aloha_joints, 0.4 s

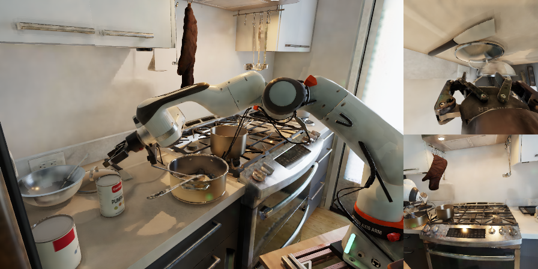R joints 38 55 25 -69 54 168 -87, 536 749 86, 15 84 -52, -98 18 0, 86. Camera -367 687 481, 89 -33 -33, -34 -94 1
[0.658, 0.956, 0.439, -1.206, 0.935, 2.933, -1.512, 0.97]

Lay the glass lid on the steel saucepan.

[0.755, 1.126, 0.374, -0.974, 0.863, 2.913, -1.418, 0.97]
